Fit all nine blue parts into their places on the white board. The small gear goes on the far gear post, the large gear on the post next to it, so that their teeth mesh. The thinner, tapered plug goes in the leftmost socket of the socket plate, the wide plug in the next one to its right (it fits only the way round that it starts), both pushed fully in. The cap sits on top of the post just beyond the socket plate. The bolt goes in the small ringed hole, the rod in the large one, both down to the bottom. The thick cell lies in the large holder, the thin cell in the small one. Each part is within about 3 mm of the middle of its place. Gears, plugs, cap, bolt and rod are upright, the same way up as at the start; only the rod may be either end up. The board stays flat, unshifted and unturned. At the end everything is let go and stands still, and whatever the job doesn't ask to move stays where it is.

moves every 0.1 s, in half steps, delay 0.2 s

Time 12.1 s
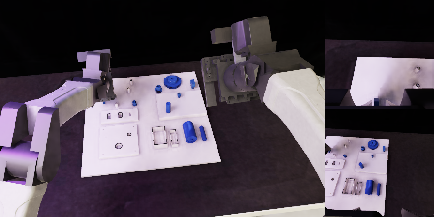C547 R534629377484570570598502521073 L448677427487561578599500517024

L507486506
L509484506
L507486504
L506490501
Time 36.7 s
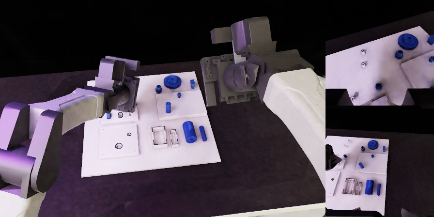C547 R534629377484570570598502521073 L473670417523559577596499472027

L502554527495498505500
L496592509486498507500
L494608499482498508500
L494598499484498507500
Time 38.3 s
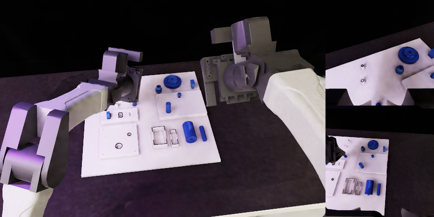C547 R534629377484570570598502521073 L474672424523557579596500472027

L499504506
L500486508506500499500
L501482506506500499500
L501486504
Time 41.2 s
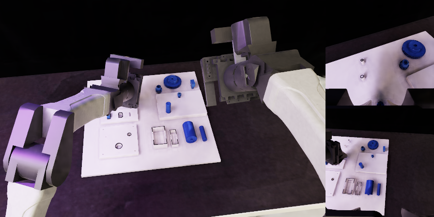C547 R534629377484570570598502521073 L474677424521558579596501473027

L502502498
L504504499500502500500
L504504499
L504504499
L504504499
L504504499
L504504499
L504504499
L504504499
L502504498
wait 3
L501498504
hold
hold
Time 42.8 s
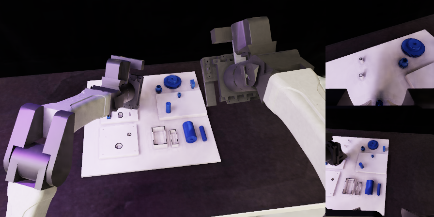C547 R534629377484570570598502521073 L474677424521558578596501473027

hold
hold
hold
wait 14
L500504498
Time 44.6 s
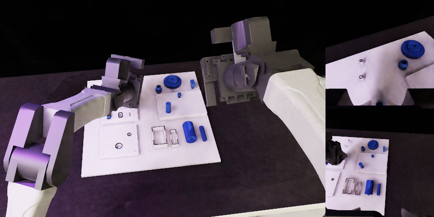C547 R534629377484570570598502521073 L474677424522558579596501473027

L498504498
L498504498
L498504498
L498504498
L498504498
L498504498
L498504498
L498504498
L498504498
L498504498
L498504498
L498504498
L498504498
L498504498
L498504498
L498504498
L498504498
L498504498
L498502498
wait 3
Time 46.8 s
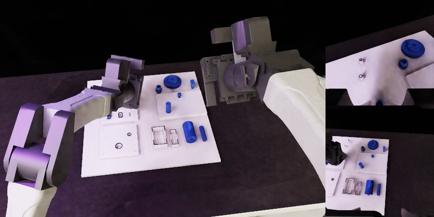C547 R534629377484570570598502521073 L474677424521558579596501473027

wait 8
L500498500500500500473
L500498500500500500473
L500498500500500500488
L498498500500500500491
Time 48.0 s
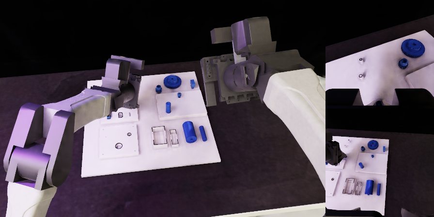C547 R534629377484570570598502521073 L474677424521558579596501473010

L500498500500500500491
L500498500500500500491
L500486500
L500474500
L498450500
L496424499
L483402494509496498491
L473382494517494496491
L463390492524492495491
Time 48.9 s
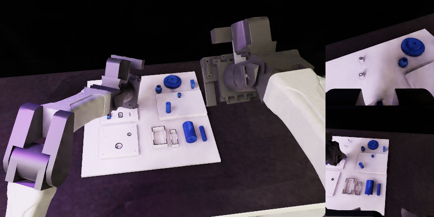C547 R534629377484570570598502521073 L474675423521559578596501473010

L454416494528490494491
L447448499530488494491
L441472499528486494491
L448482505526488495491
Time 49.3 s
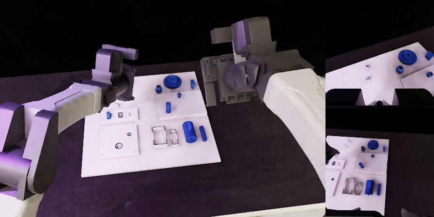C547 R534629377484570570598502521073 L470663419521551584597501475010

L457478511528488494491
L471472518526492495491
L481470522523494497491
L487462524519494496491
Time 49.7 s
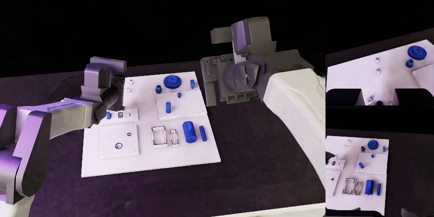C547 R534629377484570570598502521073 L464669417518546587598502478010

L486472519515494497491
L483488513511494498491
L482494508506496499491
L480500508504496501491
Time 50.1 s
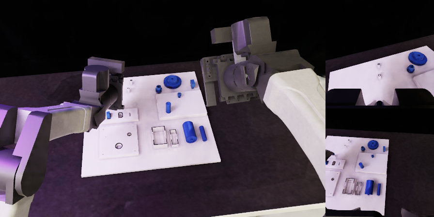C547 R534629377484570570598502521073 L464666419519540590598501479010

L479504510504496501491
L482506508
L482512508
L482520506
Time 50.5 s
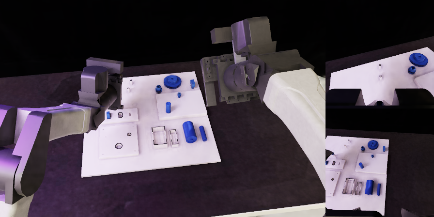C547 R534629377484570570598502521073 L463666419519539590598501479010

L482520506
L485522505
L485522503
L487524503
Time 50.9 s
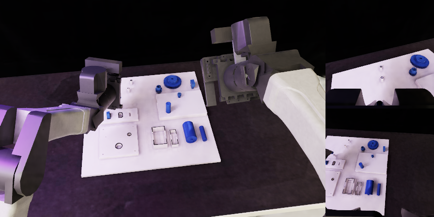C547 R534629377484570570598502521073 L462665420518537591598501480010

L487524501
L489524502
L492524500
L496522499
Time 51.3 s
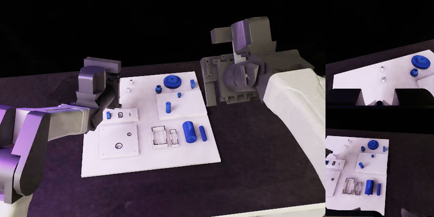C547 R534629377484570570598502521073 L461665420518536591598502480010

L500516498
L500506498
hold
hold
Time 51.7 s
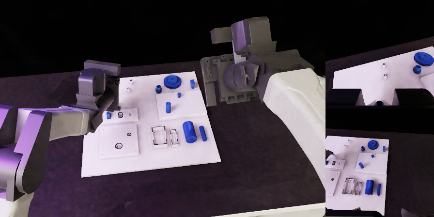C547 R534629377484570570598502521073 L461669420517538591598502481010

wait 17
L500500502
L498502502
L493504503500498498491
L491506502
L491510502
L491512502
L493514505
L493516505
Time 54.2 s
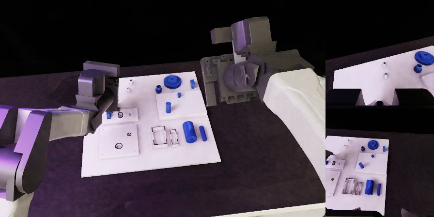C547 R534629377484570570598502521073 L460669420517538591598502481010

L495520503
L495524503
L496526501
L496526501
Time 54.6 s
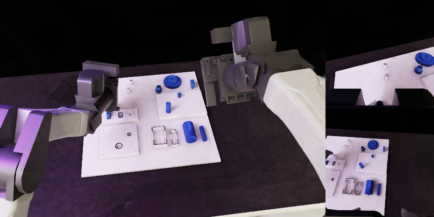C547 R534629377484570570598502521073 L460669420517537591598502481010

L496522501
L496520501
L496520501
L496520501
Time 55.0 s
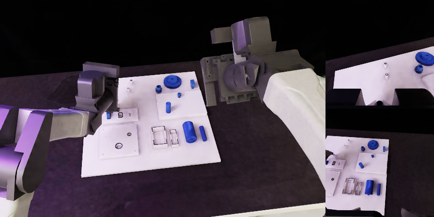C547 R534629377484570570598502521073 L460669420517537591598502481010

L496518501
L496512499
hold
hold
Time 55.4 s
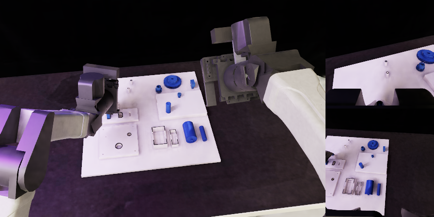C547 R534629377484570570598502521073 L459672420516538591598502482010

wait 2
L504498501
L506498501
L505498503
L507498504
L509498504
L509498506
L509498506
L508498508
L510498508
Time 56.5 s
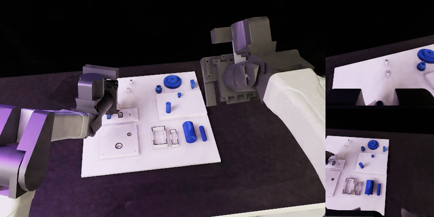C547 R534629377484570570598502521073 L459673420516539591598502482010

L510496508
L510496508498502502491
L510496510495502503491
L510496510491502502491
L508496508487502503491
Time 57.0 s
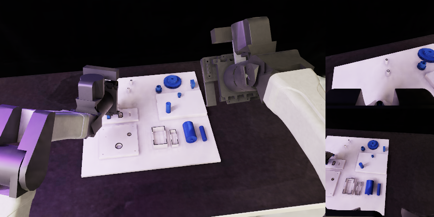C547 R534629377484570570598502521073 L459673421516539591598502482010

L507498504485502505491
L508502502483502504491
L506508499481502504491
L507510497481502504491
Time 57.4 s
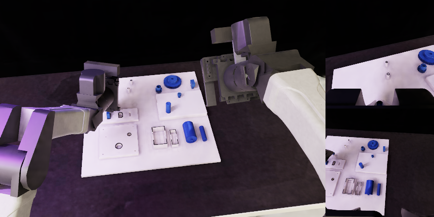C547 R534629377484570570598502521073 L460671422516541590598502482010

L505512495480502506491
L505510495480502506491
L505508495481502504491
L507506495481502504491
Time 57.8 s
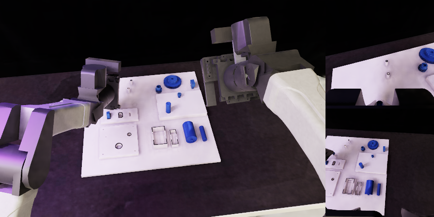C547 R534629377484570570598502521073 L460672423515547587598502482010

L505506495483502504491
L505508495485500505491
L506508493487500503491
L506508493489502502491
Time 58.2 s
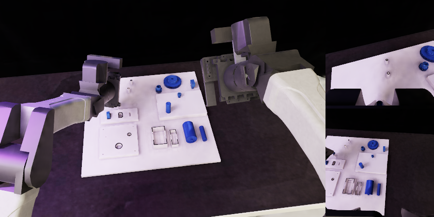C547 R534629377484570570598502521073 L460672423515552584598502482010

L505504495491502502491
L507500497493502503491
L505500497
L503502497
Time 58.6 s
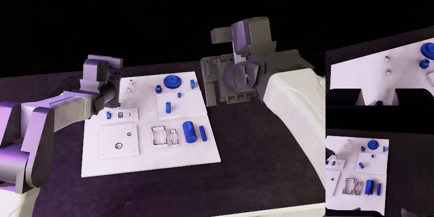C547 R534629377484570570598502521073 L460673423515554583598502482009

hold
hold
hold
hold
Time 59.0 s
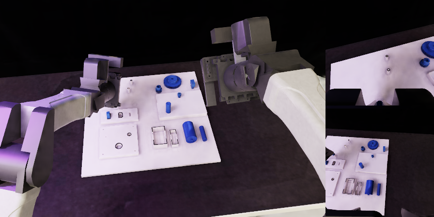C547 R534629377484570570598502521073 L459673422514556582598502482009

hold
L502500500
L502502500
L504502499
L504504499
L502506498
L502508498
L502510500
L502510500
L502510500
L502510498
L502510498
L502510500
L502510500
L502510498
L502510500
L501510496
L500510492
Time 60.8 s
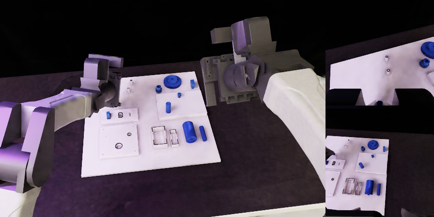C547 R534629377484570570598502521073 L460673423515554583598502481009

L498510489
L498510489
L498510489
L498504489
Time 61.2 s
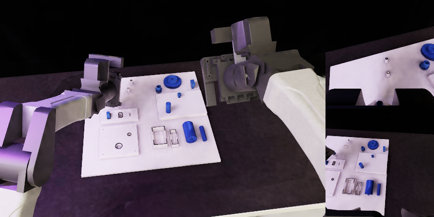C547 R534629377484570570598502521073 L460673424515553583598502481009

L498498489
L498492489
L498486489
L499482487
L498476489
L498476489
L498476489
L498476489
L498476489
L498476489
L500476492
L499478496
L502476502
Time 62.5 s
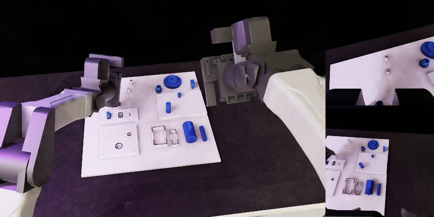C547 R534629377484570570598502521073 L460673422514557581598502481009

L501478504
L502478511509500498491
L501478513509500498491
L501478515509500496491
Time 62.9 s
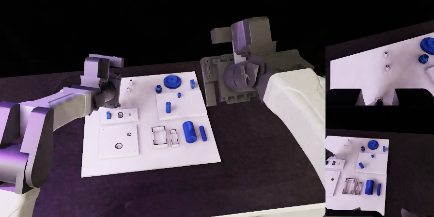C547 R534629377484570570598502521073 L460673420514559579598502481009

L501478515509500498491
L501472515509500498491
L501468515509500498491
L501462513509500498491
L501458513509500498491
L501464513509500498491
L500472510507500497491
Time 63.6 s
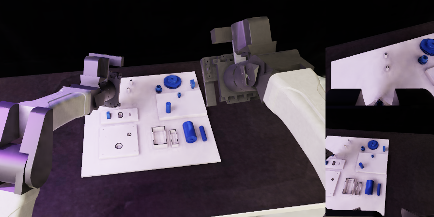C547 R534629377484570570598502521073 L460671421514558580598502481009

L500482508
L500488508
L500488508
L498488508
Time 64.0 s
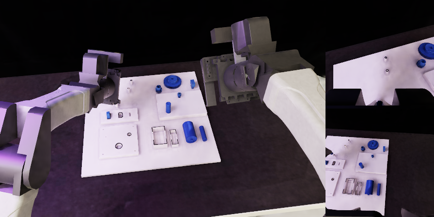C547 R534629377484570570598502521073 L460669421514557581598502481009

L498490508
L499492506
L499494504
L499496504
hold
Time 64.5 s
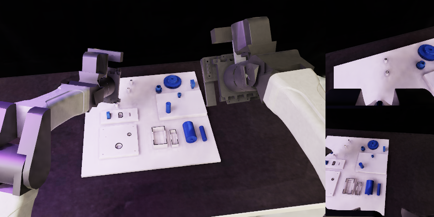C547 R534629377484570570598502521073 L460668422515556581598502481009

hold
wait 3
L500502498506500499491
L501506496511500498491
L501510494517500498491
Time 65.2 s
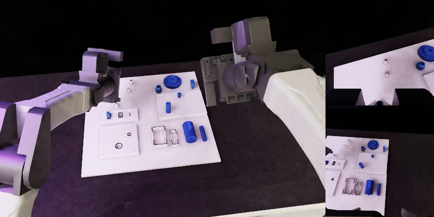C547 R534629377484570570598502521073 L460668422515556582598502481009

L500518490517500496491
L500520492519500496491
L502518492521500496491
L501512494521500496491
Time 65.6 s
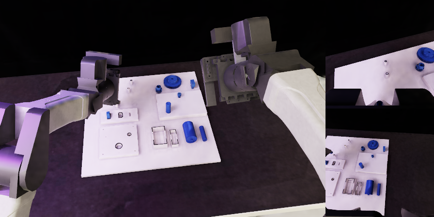C547 R534629377484570570598502521073 L460669421515549586598502481009

L503504497524500495491
L502498498519500496491
L502496498513500497491
L502494498508500500491
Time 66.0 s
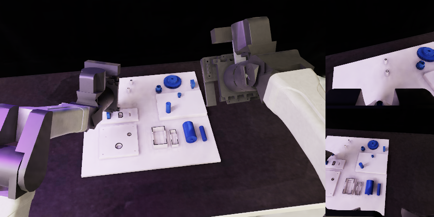C547 R534629377484570570598502521073 L460671420516542589598502481009

L503500495
L502508490
L500512490
L502514490
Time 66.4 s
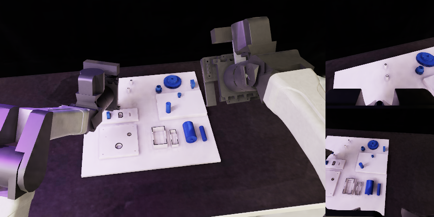C547 R534629377484570570598502521073 L460669421517538591598502481009

L502512492
L503506495
L503504497
hold
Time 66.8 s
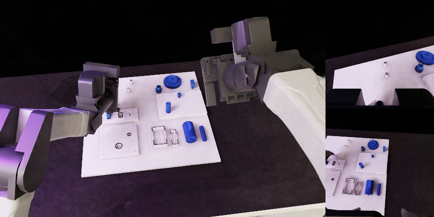C547 R534629377484570570598502521073 L460670420517538591598502481009

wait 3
L494502501
L492504500
L490506500500498500491
L487508501
L489510502
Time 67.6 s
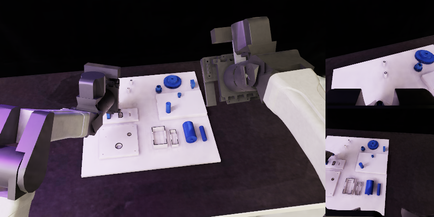C547 R534629377484570570598502521073 L460671420517538591598502481009

L489510504
L491514502
L491520502
L492522500
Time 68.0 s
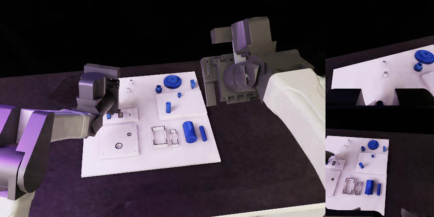C547 R534629377484570570598502521073 L460671420517537591598502481009

L492522500
L490522500
L490522500
L490524500
